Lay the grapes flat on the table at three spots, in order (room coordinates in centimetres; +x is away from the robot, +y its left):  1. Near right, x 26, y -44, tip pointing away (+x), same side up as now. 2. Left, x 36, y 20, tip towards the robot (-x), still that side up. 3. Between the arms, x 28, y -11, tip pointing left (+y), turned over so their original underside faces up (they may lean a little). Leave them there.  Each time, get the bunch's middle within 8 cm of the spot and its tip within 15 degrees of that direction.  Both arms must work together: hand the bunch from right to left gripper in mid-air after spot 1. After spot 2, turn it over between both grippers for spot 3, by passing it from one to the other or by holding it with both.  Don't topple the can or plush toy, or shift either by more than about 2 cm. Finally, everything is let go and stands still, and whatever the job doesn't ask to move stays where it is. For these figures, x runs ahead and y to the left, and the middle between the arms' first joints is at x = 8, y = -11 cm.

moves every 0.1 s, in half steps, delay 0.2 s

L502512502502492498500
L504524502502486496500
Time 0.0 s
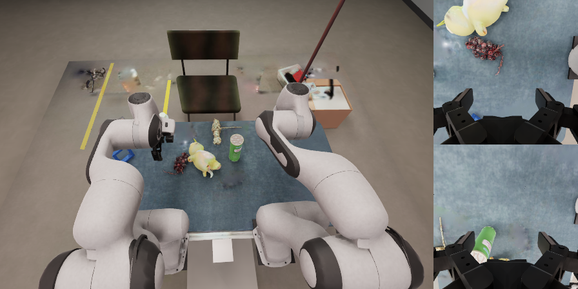C559 R563701374498600503506504400085e572620254 L439706365498600498504498400085e447619248

L506544502504478494500
L508552506506470492500
L508560508508466492500
L510562506506466492500
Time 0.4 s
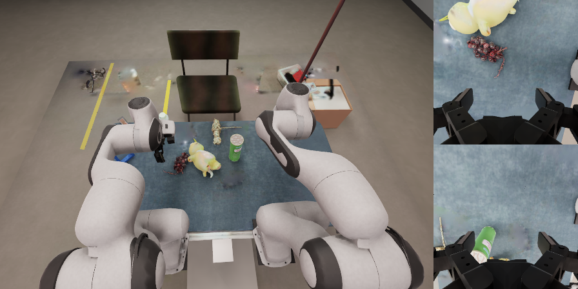C559 R563701374498600503506504400085e572620254 L440712365502600500517500402085e448619249

L510562506506466492500
L510562508508464492500
L508562508508464492500
L510564508508464492500
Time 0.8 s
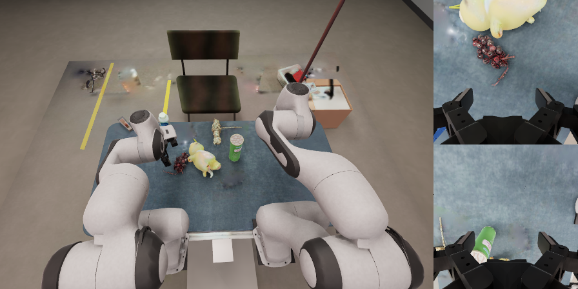C559 R563701374498600503506504400085e572620254 L441725366507600506543503410085e449617253

L510562510506464492500
L510562510506466492500
L510562508508466492500
L512562509508464492500
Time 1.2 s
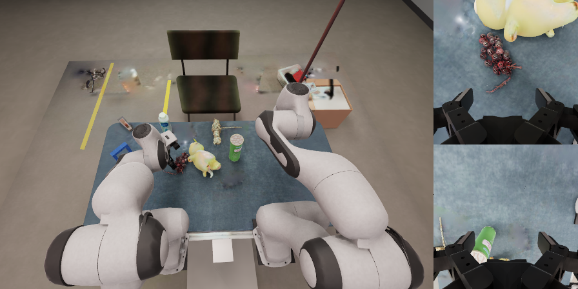C559 R563701374498600503506504400085e572620254 L443738368510599514566504425085e449615260

L512560509508466492500
L512552511506470492500
L506536508504480494500
L506528506504484496500
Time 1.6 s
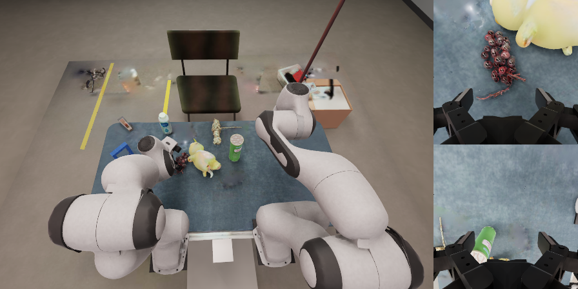C559 R563701374498600503506504400085e572620254 L445750369511597522583503445085e446612274

L504524508504484496500
L504528506504486496500
L502522506502488496500
L502514506502492498500e512504539
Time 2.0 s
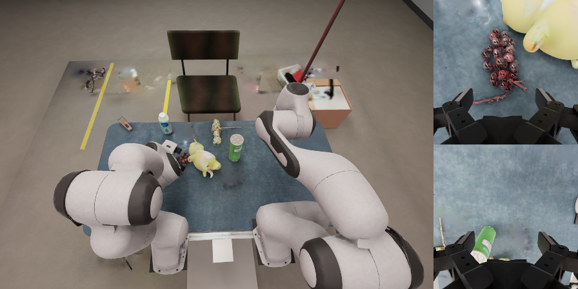C559 R563701374498600503506504400085e572620254 L445756370511596526590502456085e444612286

L502514504502492498500e518504535
L502514506502492498500
L504514506502492498500
L502514506502492498500
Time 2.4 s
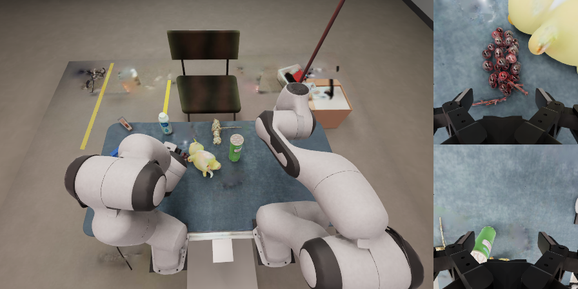C559 R563701374498600503506504400085e572620254 L446760371511595528593501463085e445612294

L500510502
L502504502
hold
hold
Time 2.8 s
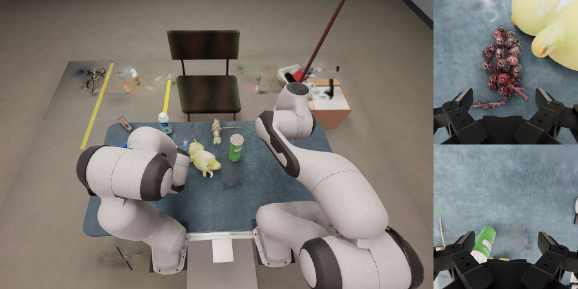C559 R563701374498600503506504400085e572620254 L446762372510595529594500467085e448613300

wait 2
L502516508
L503532516
L503528518
L503526514
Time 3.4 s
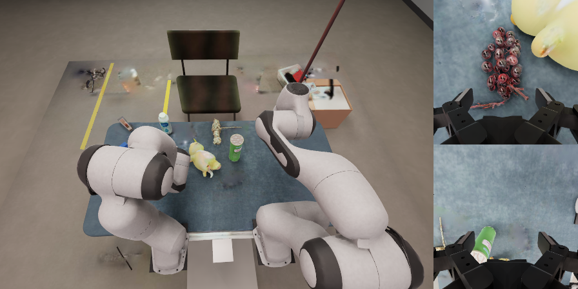C559 R563701374498600503506504400085e572620254 L446763372511595529594500466085e449614302

L502520506
L502528508
L501524512
L502514506
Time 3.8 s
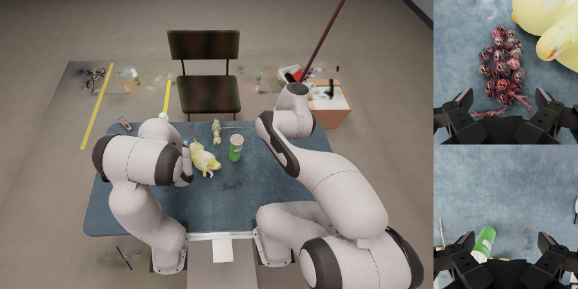C559 R563701374498600503506504400085e572620254 L447769374511595529594500466085e453616310

L502510502
L502512504
L502516506
L502518506
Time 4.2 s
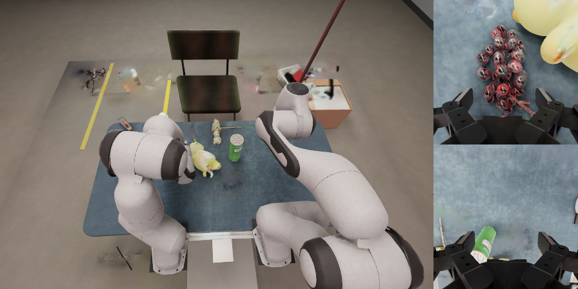C559 R563701374498600503506504400085e572620254 L447772375511595529594500467085e455618314

L502514506
L502508504
hold
hold
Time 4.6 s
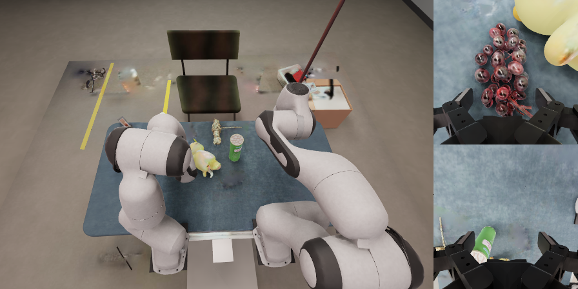C559 R563701374498600503506504400085e572620254 L447774376510595529594500466085e457620318

hold
L500502500500502500460
L498502500500502500460
L498502500500500500460
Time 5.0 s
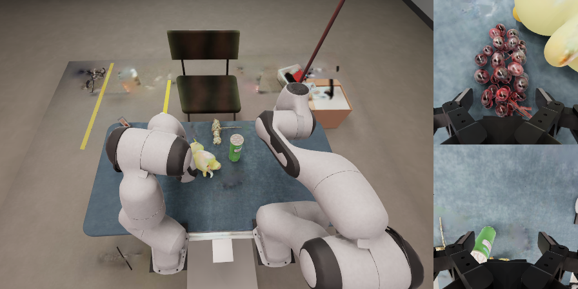C559 R563701374498600503506504400085e572620254 L448774376510595529594500466083e457620318

L500500500500500500460
L500500500500500500460
L500500500500500500460
L500500500500500500460
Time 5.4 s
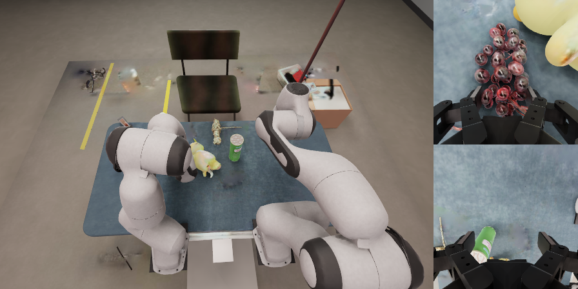C559 R563701374498600503506504400085e572620254 L447775376510595529594500466056e457620318

L500500500500500500460
R492502498 L494482498
R486502495500500502500 L490464496
R480504493 L484438491
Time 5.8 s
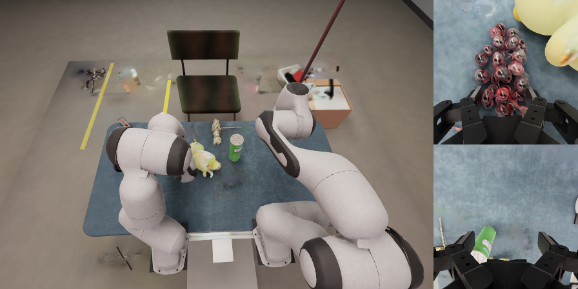C559 R563701374498600503506503400085e572620254 L447774376510595529594500466056e456620316

R480504493500500504500 L483428487500502500490
R484504495 L486442489
R480504495500500504500 L491444488498506500490
R476504495 L491436488500512500490
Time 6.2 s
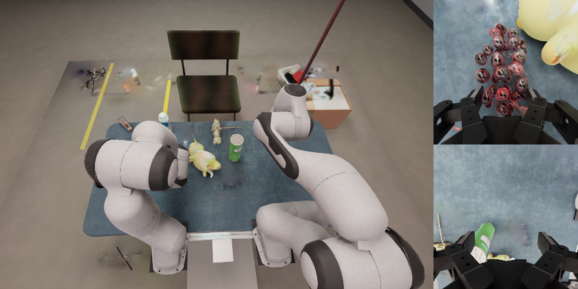C559 R560702373496600503506503400085e572620253 L444763375510595530594500466056e449614304

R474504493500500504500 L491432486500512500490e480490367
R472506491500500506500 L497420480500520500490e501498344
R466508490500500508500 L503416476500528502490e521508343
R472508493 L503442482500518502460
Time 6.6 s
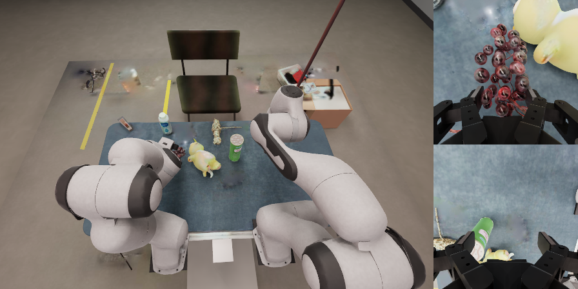C559 R555703372494600502506503400085e573620253 L444752374514595529591500458053e443612285

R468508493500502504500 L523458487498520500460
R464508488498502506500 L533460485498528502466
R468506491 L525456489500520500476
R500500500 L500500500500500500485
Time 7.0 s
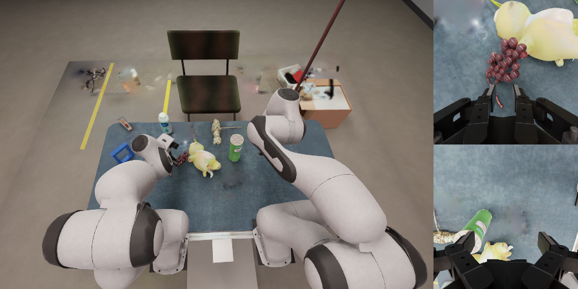C559 R549704370489599502505502400085e574621252 L447741371518595525582500443020e446614264

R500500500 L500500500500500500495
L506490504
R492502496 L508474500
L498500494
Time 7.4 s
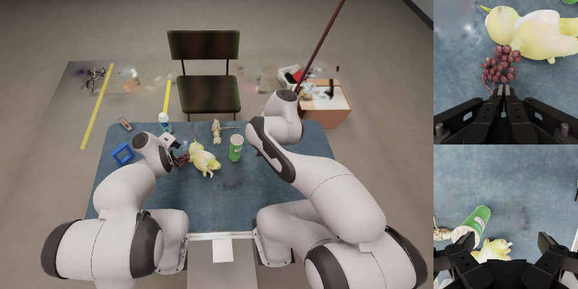C559 R547705370488599501505502400085e574621252 L449737370520595524579500438002e446615260

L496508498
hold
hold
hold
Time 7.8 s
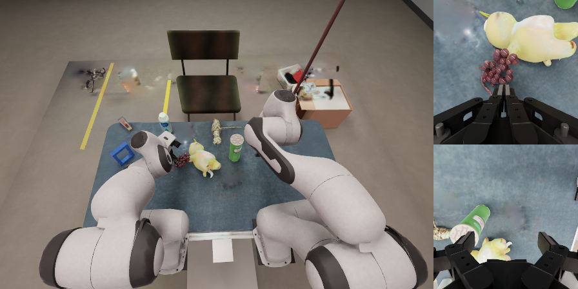C559 R546705369489599501505502400085e574621252 L449736370520595525578499438002e447616257

hold
L494506502502506498540
L490512506504514496540
L483524511506522490540
L483528517507528488540
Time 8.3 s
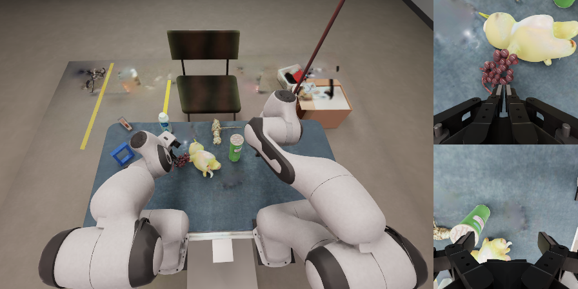C559 R546705369488599501505502400085e574621252 L449736370521594525576500435010e445615258

L479532521509532486540
L479532523509532486540
L481536519509532484540
L481536519509534486536
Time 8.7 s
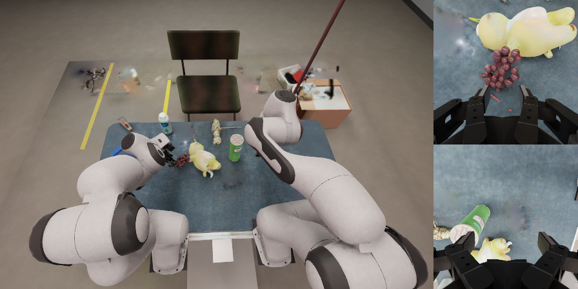C559 R546705369488599501505502400085e574621252 L445742373533591524560499420045e438613270

L481536521511534486527
L483536521509534486518
L487536519509532486509
L489532518509528488500
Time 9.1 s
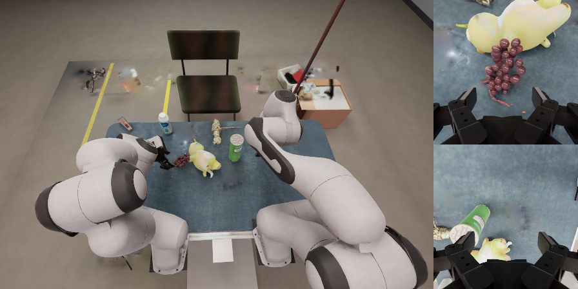C559 R546705369488599501505502400085e574621252 L441750376547586519538499407080e435612287

L493524514506518492500
L498518510504516492500
L502516508504516492500
L498516508504512494500
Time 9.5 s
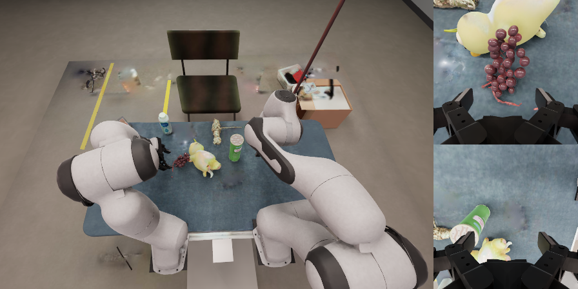C559 R546705369488599501505502400085e574621252 L439756378556582513520502402085e438614304

L498516508504510496500
L502508506504508496500
L502510506504508496500
L502512506504510496500
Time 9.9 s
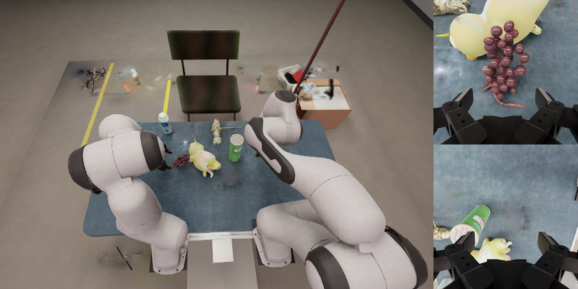C559 R546705369488599501505502400085e574621252 L440759379560579509510504401085e440617311

L502512504502510494500
L500508506
L500500506
L500498502
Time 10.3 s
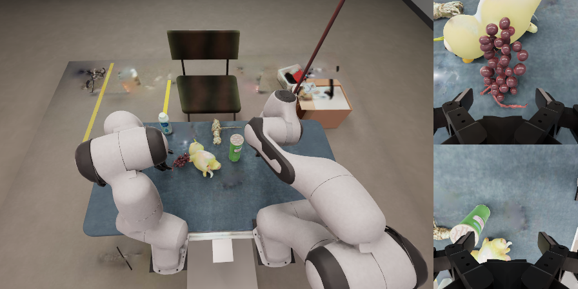C559 R546705369488599501505502400085e574621252 L440762380563578506503505400085e441618316

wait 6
L514516503502498502500
L526532503502496504500
L522530499
L516524503
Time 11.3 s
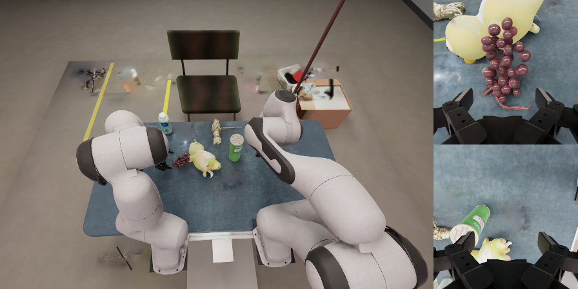C559 R546705369488599501505502400085e574621252 L442763380563578508505506400085e442619317

L510516506
L516522503
L514522503
L506510504
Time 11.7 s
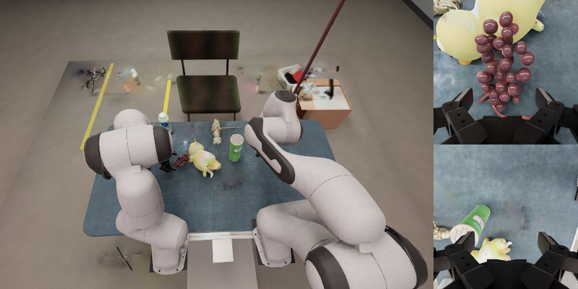C559 R546705369488599501505502400085e574621252 L445768380562578508505506400085e444621321

L504508504
L506510502
L510516502
L510516502
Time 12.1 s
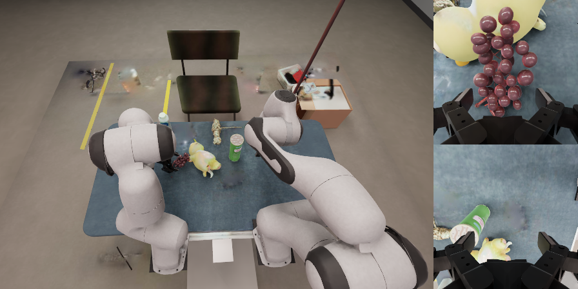C559 R546705369488599501505502400085e574621252 L447770381562578508505506400085e446622323

L508512504
L504506504
hold
hold
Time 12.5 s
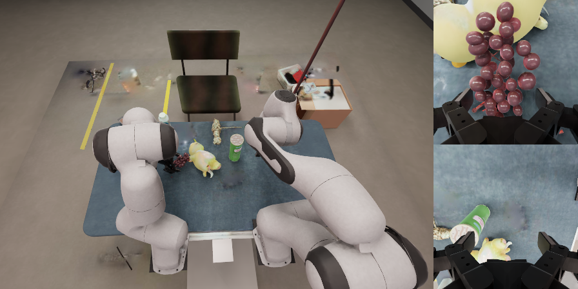C559 R546705369488599501505502400085e574621252 L449772381562578508505506400085e447623325

hold
L498502504500500500460
L496502506500500500460
L496502504500500500460
L500500502500500498460
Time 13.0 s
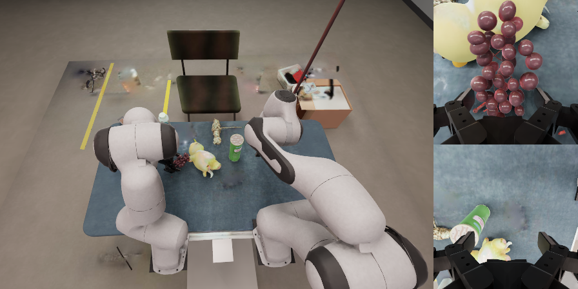C559 R546705369488599501505502400085e574621252 L449773382561578508505506400077e447623326

L500500500500500498460
L500500500500500500460
L498500500500500500460
L498500500500500500460
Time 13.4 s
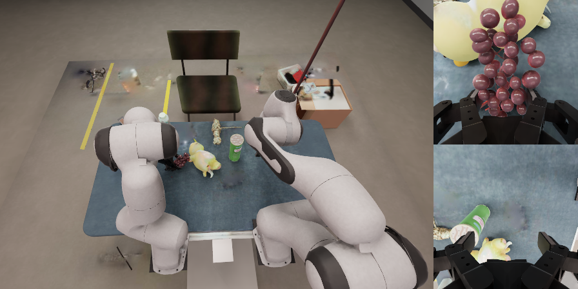C559 R546705369488599501505502400085e574621252 L449773382562578508505506400056e447624326

R494498504502496504500 L492484498
R490496506506490508500 L486468495
R482496509511484517500 L480444491496498498490
R478496509515482521500 L483432487492498496490
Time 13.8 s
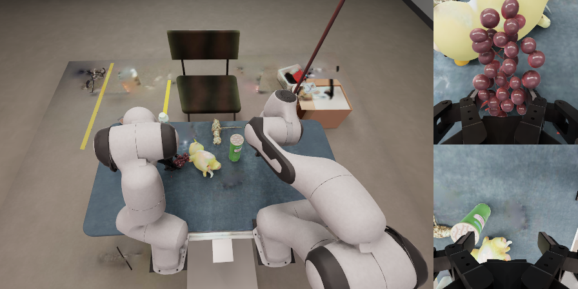C559 R545704370486599502508503400085e575621252 L448772382562578508505506400056e446623324

R473496511517480523500 L487430485486496493490
R473494513517478523500 L491430484482494491490
R471492513517478523500 L501436484476492489490
R471494513517478523500 L509438484473490487490
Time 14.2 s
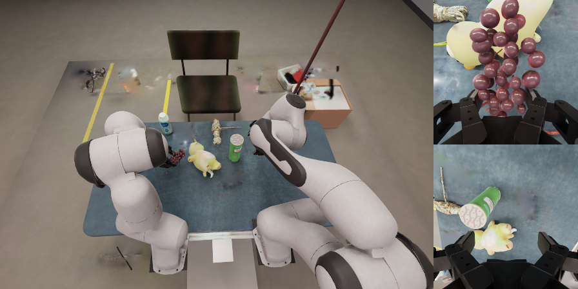C559 R541703372471595510520517404085e581623250 L444758380564576505509499400056e441617313

R469494513517478525500 L515442487471490487490
R471494513517478525500 L519444487470490489490
R473492513517478525500 L521444485470490489490
R471492511517478523500 L525444485473490487490
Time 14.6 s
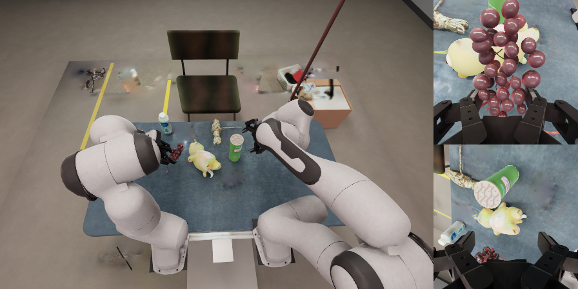C559 R535701375453587516532533411085e589624251 L447746378571570496516479404056e438615306

R469492513517476525500 L527446483473490487490
R471494513517478525500 L527448483471490487490
R471494515517478525500 L529448485471490487490
R471496513517478523500 L531450485473490487490
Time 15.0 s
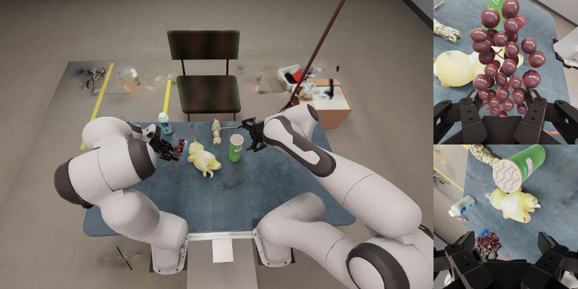C559 R529699377436575517539551423085e598625255 L452735375578561488520457412056e437614302

R471494515517478523500e532496547 L535452486473490487490
R473492517517478523500e530496551 L537452486473490487490
R471492515517476523500 L539454486472490489490
R469492513517476525500 L539454486472488489490
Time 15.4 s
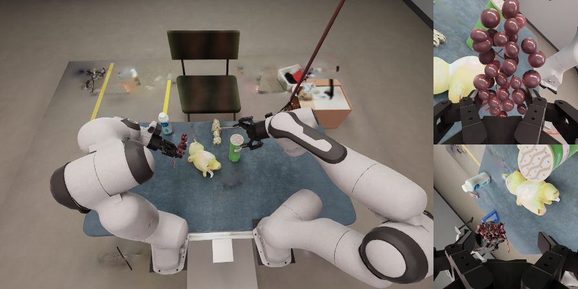C559 R523698380421560514540567438085e607626263 L459725372585550483521437425056e436613299

R471492515517478525500 L541454486473488487490
R473494515517478523500 L541456486473488487490
R471494513517476523500 L543458486473490487490
R471494513517476523500 L543456484473490487490
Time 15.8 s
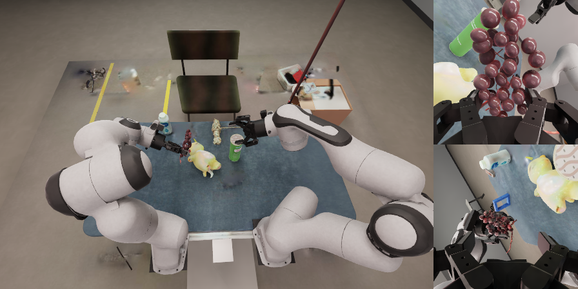C559 R517696382410543507536581454085e614627275 L467716369591538481520421442056e435613295

R473494513515478523500 L543458484473490487490
R473494513515478523500 L543458486473488487490
R471494511517476523500 L547458486473488487490
R471496511517476523500e501508578 L547460484473488487490
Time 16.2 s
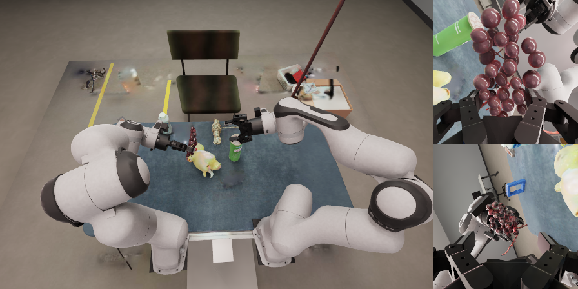C559 R511694383404527495527592471085e619628289 L476707366595524482516409461056e435612291

R474496509517478523500e499510574 L545462486472490489490
R478496509515482519500 L539468488476492489490
R484498507509486512500 L528476491484494493490
R486496503508488510500 L522482491486494493490
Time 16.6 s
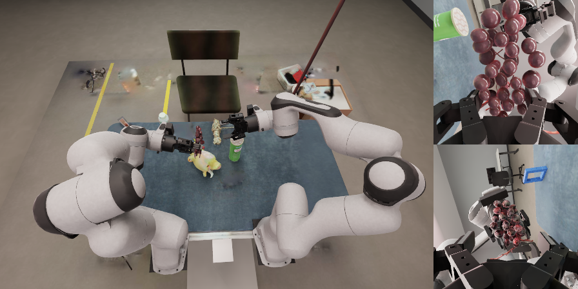C559 R506693384402512482515598487085e621631303 L485699364598512486509402481056e434612284

R488498499508488510500 L520482493488494495490
R490500502508490510500 L520484493490496496490
R492500502506492508500 L516488495490498496490
R494498502504494504500 L512490497492498496490
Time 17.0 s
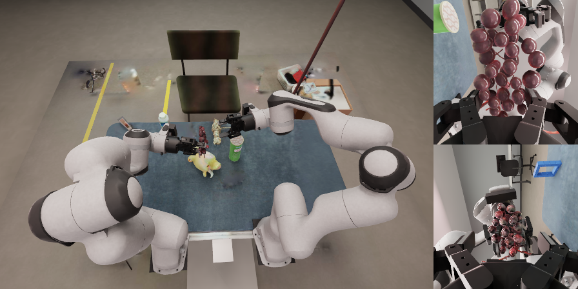C559 R502693384403505474507600494085e622634311 L489695362599506490505401491056e433612280

R494498500504494504500 L512492495494498498490
R494498502506492504500 L512490495494498498490
R494500502506492506500 L514488495492498498490
R496502502504494504500 L510492496494498498490
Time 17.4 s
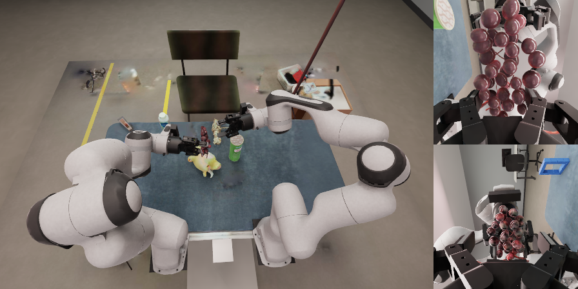C559 R501692384405502470502600498085e622636315 L492693362600503491503400497056e433612278

L508496496
L504498498
hold
hold
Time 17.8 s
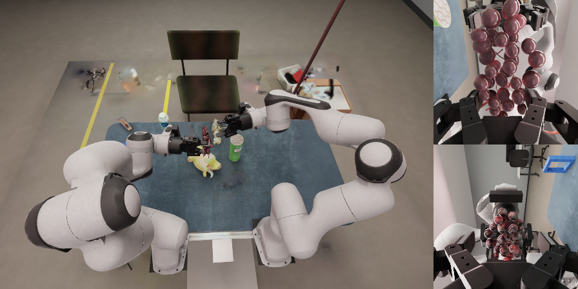C559 R500692384405500468500600500085e623638318 L493692361600502492501400499056e432613277

hold
hold
hold
hold
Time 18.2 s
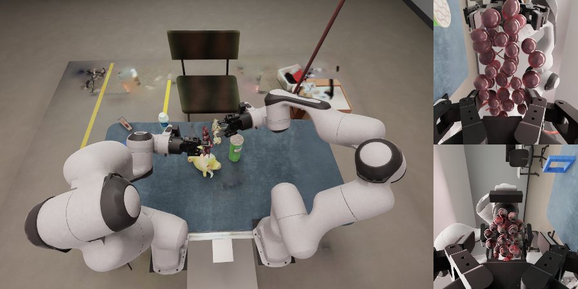C559 R500692384405500467500600500085e623638318 L493692361600502492502400500056e432613277

hold
R480498491
R465498482500502500500
R467500485
R474502491
R480498495
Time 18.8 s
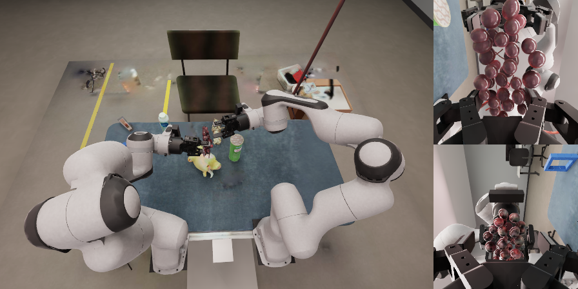C559 R496692382406500467500600500085e622638319 L494692361600502492502400500056e432613276

R472498493
R474500493
R488500497
R492500498
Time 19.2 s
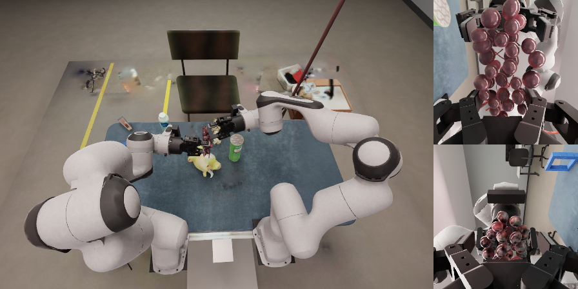C559 R491692381405500467500600500085e621638320 L494692361600502492502400500056e432613276

R490500496
R484500493
R484500495
R486500497
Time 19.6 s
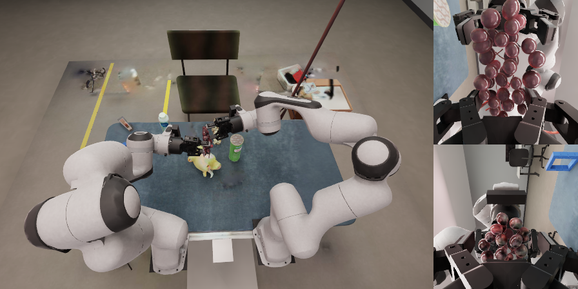C559 R489692380405500467500600500085e620638321 L494692361600502492502400500056e432613276

R494500500
R498498500
hold
Re508508500
